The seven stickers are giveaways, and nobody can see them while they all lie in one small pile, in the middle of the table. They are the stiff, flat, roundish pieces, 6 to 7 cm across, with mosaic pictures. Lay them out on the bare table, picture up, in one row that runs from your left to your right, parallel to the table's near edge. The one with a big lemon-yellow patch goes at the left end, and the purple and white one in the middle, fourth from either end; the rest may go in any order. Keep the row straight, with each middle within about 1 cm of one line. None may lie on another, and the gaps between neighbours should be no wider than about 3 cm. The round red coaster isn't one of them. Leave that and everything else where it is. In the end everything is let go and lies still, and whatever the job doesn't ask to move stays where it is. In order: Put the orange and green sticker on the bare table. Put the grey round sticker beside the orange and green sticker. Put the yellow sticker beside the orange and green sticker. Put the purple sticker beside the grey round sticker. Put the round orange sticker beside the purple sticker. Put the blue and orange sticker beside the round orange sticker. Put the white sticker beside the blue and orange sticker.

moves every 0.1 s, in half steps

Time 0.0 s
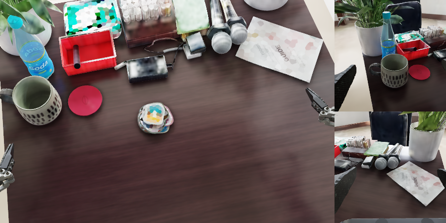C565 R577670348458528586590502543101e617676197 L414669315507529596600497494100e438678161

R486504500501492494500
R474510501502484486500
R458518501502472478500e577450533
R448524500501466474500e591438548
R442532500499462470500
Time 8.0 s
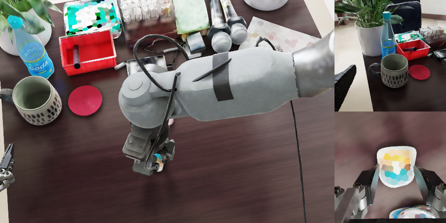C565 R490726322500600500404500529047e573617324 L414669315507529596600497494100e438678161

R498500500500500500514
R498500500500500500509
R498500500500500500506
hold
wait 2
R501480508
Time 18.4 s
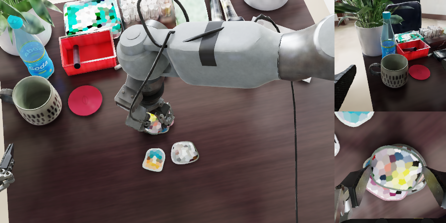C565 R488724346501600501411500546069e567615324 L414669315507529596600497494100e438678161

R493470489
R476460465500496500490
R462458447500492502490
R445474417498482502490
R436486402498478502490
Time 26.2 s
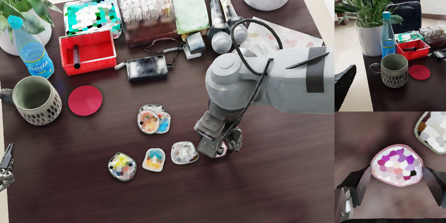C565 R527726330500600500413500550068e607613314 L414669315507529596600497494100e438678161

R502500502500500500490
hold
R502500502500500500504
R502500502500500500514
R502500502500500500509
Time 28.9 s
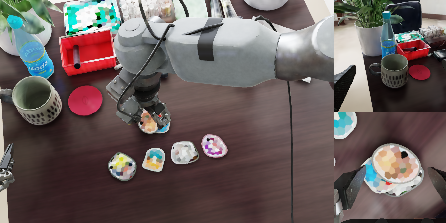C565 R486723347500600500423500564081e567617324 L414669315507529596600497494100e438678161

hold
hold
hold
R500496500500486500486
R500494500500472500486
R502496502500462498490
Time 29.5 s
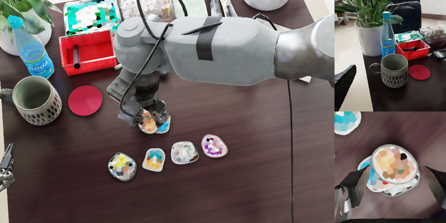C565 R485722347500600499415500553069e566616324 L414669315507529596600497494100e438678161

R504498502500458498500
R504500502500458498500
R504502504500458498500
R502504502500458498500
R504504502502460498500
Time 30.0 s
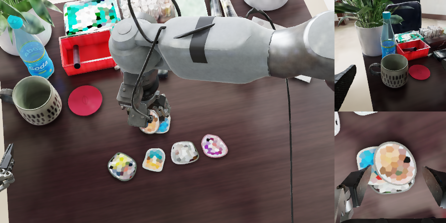C565 R485723347501600499401501516068e563614324 L414669315507529596600497494100e438678161

R502506504502468498500
R502506502500476498500
R500508500500488500500
R502510502
R502510500
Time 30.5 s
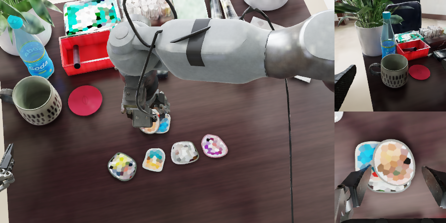C565 R485724347501600500400501502068e562614324 L414669315507529596600497494100e438678161

R504512498
R502510500
R502508500
R502504500
hold
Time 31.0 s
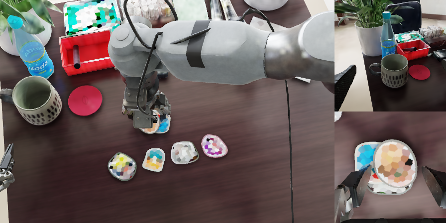C565 R485725347501600500400501502068e562615324 L414669315507529596600497494100e438678161

R502502500500500500482
R502502500500500500482
R500502500500500500487
R500502500500500500493
R500500500500500500493
R500500500500500500494
R500500500500500500504
R500500500500500500490
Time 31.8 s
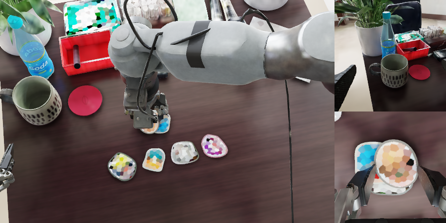C565 R486725347501600500400501502057e562615324 L414669315507529596600497494100e438678161

hold
R500500500500500500504
R508488497
R519474496
R545464493
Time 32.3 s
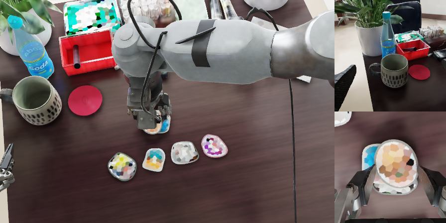C565 R489723346501600500400501502057e567613323 L414669315507529596600497494100e438678161

R561460491500504500490
R591464482500508500490
R607468476500508500504
R626480472500510500500
R630486470500510502500
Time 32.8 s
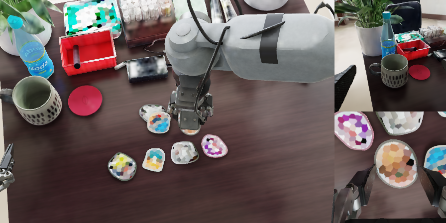C565 R515716342501600500401501510057e591606320 L414669315507529596600497494100e438678161

R630498468500510502500
R626506470500510502490
R606520472500508500490
R589528478500506500504
R556534482
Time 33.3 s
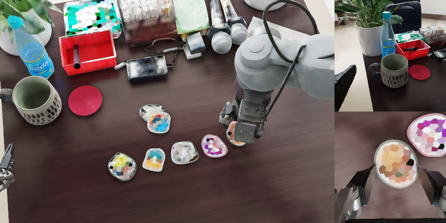C565 R542721337500600501402500518057e616606309 L414669315507529596600497494100e438678161

R540538488
R515530492
R509518495
R502506500
hold
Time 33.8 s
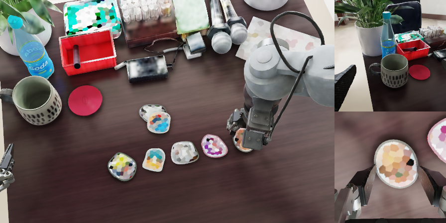C565 R545726336500600500402500518057e618609307 L414669315507529596600497494100e438678161

R500500502500500500490e502508498
R500500500500500500504e502508498
hold
hold
R500498502500500500490
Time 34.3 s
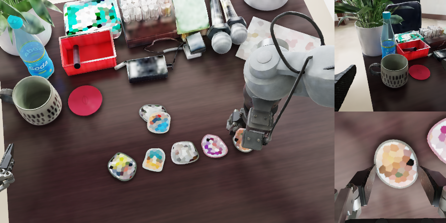C565 R545726336500600500402500518057e618609307 L414669315507529596600497494100e438678161

R500498502500500500514
R500500500500500500509
R500500500500500500506
hold
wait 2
R490484501
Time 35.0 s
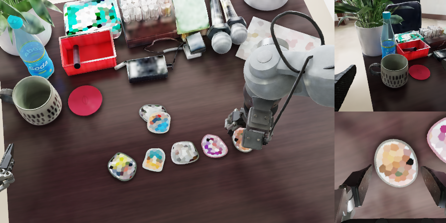C565 R545726336500600500402500518065e618609308 L414669315507529596600497494100e438678161

R481468504
R448460512500498500507
R424464516502496500507
R397474523502494502505
R384480525500494502500
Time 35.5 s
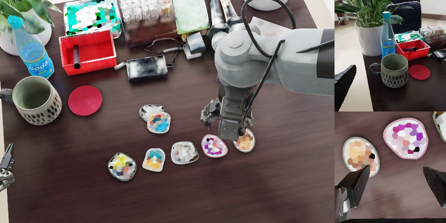C565 R528718338500600500401500515071e606607314 L414669315507529596600497494100e438678161

R374492528500492500500
R372502526502492500500
R385510523500494500500
R397514521500494500500
R419518519
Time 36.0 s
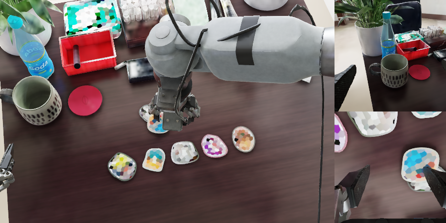C565 R500719344500600500400500508071e580610323 L414669315507529596600497494100e438678161

R434520515500498500500
R463520510
R479518506
R492512503
R494504501
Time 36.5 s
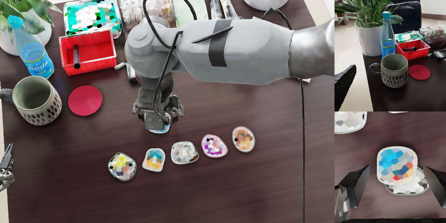C565 R492723346500600500400500507071e571614324 L414669315507529596600497494100e438678161

hold
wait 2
R498508502500492500495
R498514502500488500495
R500516500500492500500
R502514500
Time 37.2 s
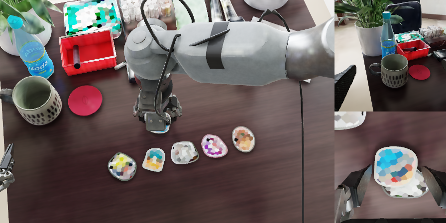C565 R492725346500600500400500501067e570614324 L414669315507529596600497494100e438678161

R502510500
R500506500
hold
hold
R500502500500500500482
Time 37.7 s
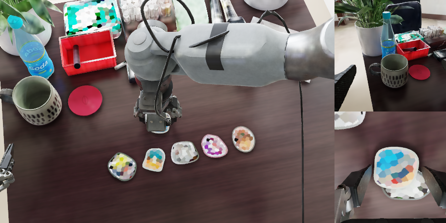C565 R492726346500600500400500501065e570615324 L414669315507529596600497494100e438678161

R500502500500500500483
R500500500500500500488
R500500500500500500494
R500500500500500500494
R500500500500500500494
R500500500500500500504
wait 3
R508488499
R518474498
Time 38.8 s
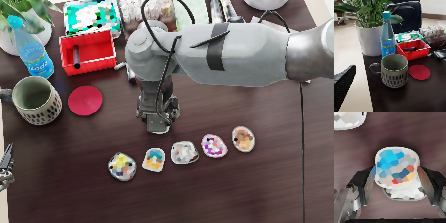C565 R493725346500600500400500501057e572614324 L414669315507529596600497494100e438678161

R545464497
R563462495500504500500
R589466492500506500500
R604468487500506500500
R622474485500508500500
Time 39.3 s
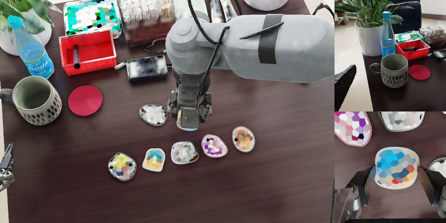C565 R514718344500600500400500506057e591608320 L414669315507529596600497494100e438678161

R629480484500510500500
R633488485500510500500
R631494482500510500500
R627504482500508500500
R621510483500508500500
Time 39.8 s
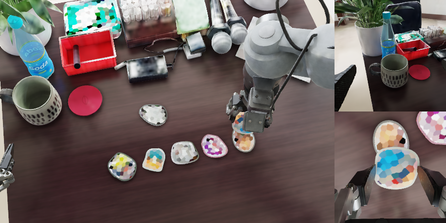C565 R547717341500600500401500514057e619606306 L414669315507529596600497494100e438678161

R600520487500506500500
R584528489
R553536490e536524468
R535540492e520526482
R511528495
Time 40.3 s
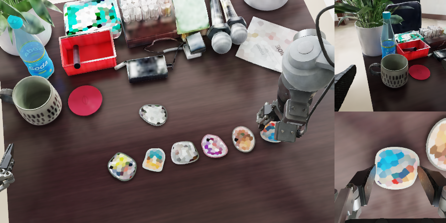C565 R563725339500600500401500516057e630610297 L414669315507529596600497494100e438678161

R506516501
R500506500
hold
hold
hold
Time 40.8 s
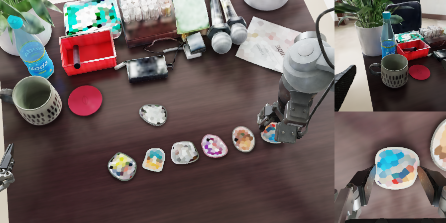C565 R564726339500600500401500516057e630611297 L414669315507529596600497494100e438678161

R500500500500502500514
R500500500500502500509
R500500500500500500506
hold
hold
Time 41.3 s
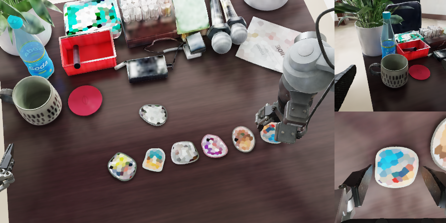C565 R564726339500600500401500517065e630611298 L414669315507529596600497494100e438678161

hold
R490486501
R477472504
R448466512500502502524
R430470518502502502524
R409478522502504500517
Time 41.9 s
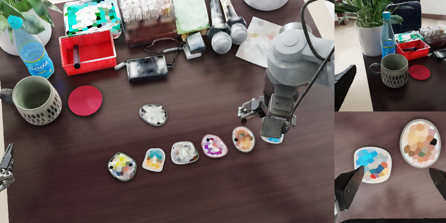C565 R552721340500600499402500519087e623609303 L414669315507529596600497494100e438678161

R395482522502506498505
R381488525502508500500
R379494525500508500500
R380500527500508500500
R378504527500510500500
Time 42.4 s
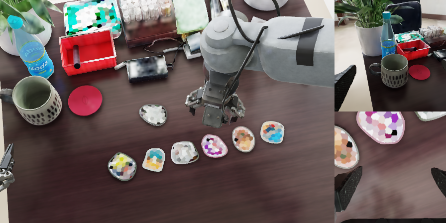C565 R522719346500600500403500525089e599610317 L414669315507529596600497494100e438678161

R382508527500510500500
R382510527502510500500
R395512524502510500500
R407514520500508500500
R432516519500508500500
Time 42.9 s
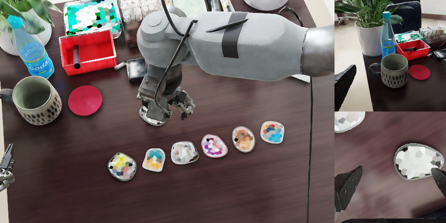C565 R495722350500600500405500532089e575615323 L414669315507529596600497494100e438678161

R444518516500506500500
R467518510
R481516508
R493508505
R498502504
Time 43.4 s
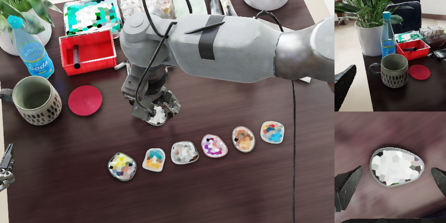C565 R488725352500600500406500534089e567618324 L414669315507529596600497494100e438678161

hold
hold
R498504502500500500495
R498510502500502500495
R498512500
R502512500
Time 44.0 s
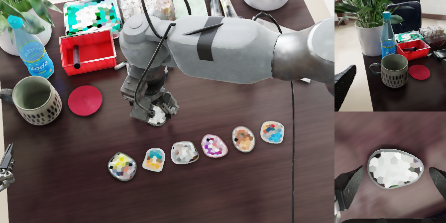C565 R488726352500600499406500534085e566619324 L414669315507529596600497494100e438678161

R502506502
R502504502
hold
hold
R500502502500500500482
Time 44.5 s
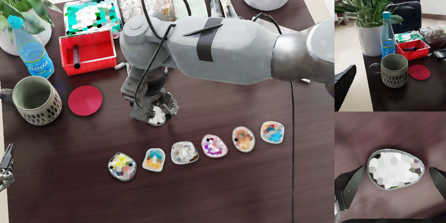C565 R488727352500600499406500535082e566619324 L414669315507529596600497494100e438678161

R500502502500500500482
R502500500500500500487
R500500500500500500494
R500500500500500500494
R500500500500500500494
R500500500500500500504
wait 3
R510488499
R520476498
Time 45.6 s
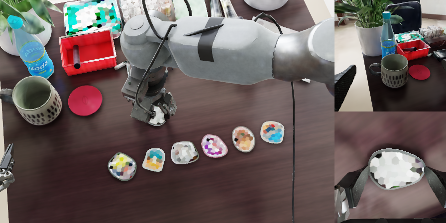C565 R489726352500600499406500534073e568619324 L414669315507529596600497494100e438678161

R544468499
R561466495
R585466491500504500500
R600468489500506500500
R618472487500508498500
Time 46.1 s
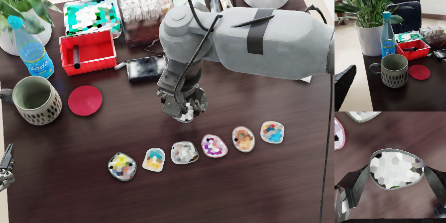C565 R509719351499600499408500538073e587613321 L414669315507529596600497494100e438678161

R624474486500508498500e610464466
R629478484500508500500e612468456
R628482486500508500500
R629488484500508500500
R627490484500508500500
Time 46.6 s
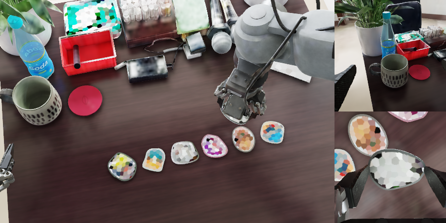C565 R542715348500600500411500545073e615607309 L414669315507529596600497494100e438678161

R628498486500508500500
R628502488500508500500
R622510487500508500500
R612516488502508500500
R592526490
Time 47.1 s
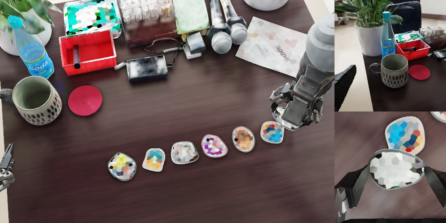C565 R573718345500600500414500551073e634609292 L414669315507529596600497494100e438678161

R575534492
R547536495
R531538495
R512526497
R508516499
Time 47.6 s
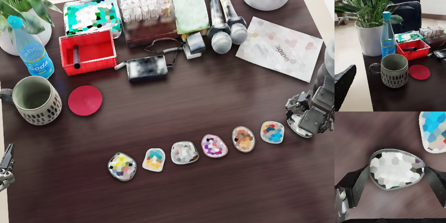C565 R582726344500600500414499552073e638611288 L414669315507529596600497494100e438678161

R502506500
R502502500
hold
hold
R500498502500500500514
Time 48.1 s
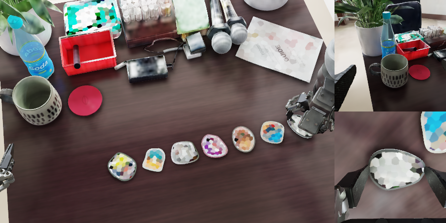C565 R582727344500600500414500552074e638611288 L414669315507529596600497494100e438678161

R500498502500500500509
R500498502500500500506
hold
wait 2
R500480502
R500462504
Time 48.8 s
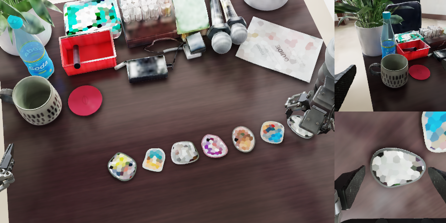C565 R583725344500600500414500552082e638610288 L414669315507529596600497494100e438678161

R498438518
R499426526
R499418546
R500416556
R500428558
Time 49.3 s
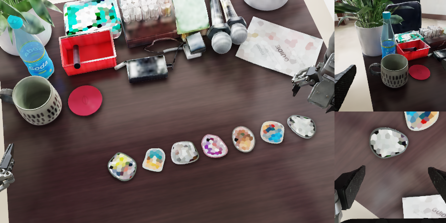C565 R583706352500600499414500551082e637606288 L414669315507529596600497494100e438678161

R500444552
R502464538
R501474530
R502486516e489480509
R501494506e493482505
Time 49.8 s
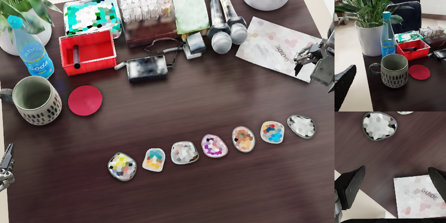C565 R583699359500600500414500551082e634603291 L414669315507529596600497494100e438678161

hold
hold
hold
hold
hold
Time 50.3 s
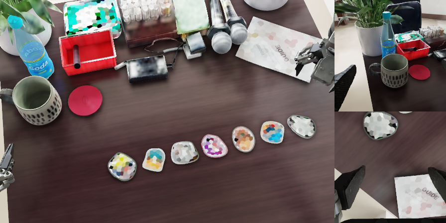C565 R583699359500600500414500552082e634602291 L414669315507529596600497494100e438678161

hold
hold
hold
hold
hold
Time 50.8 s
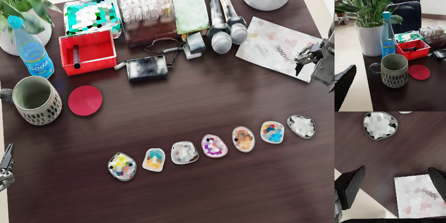C565 R583699359500600500414500552082e634602291 L414669315507529596600497494100e438678161

hold
hold
hold
hold
hold
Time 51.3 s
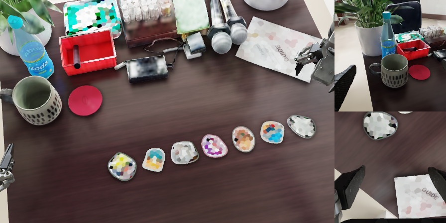C565 R583699359500600500414500552082e634602291 L414669315507529596600497494100e438678161

done
